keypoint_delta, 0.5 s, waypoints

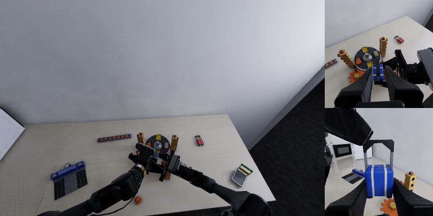R -21 698 301, -91 0 41, 41 1 91, 40. L -28 614 281, 34 60 73, 91 -1 -41, 22. Camera 971, 2 72 69, 100 -2 0

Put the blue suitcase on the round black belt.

R500500500505500511495500489 L508511517493503500501502497
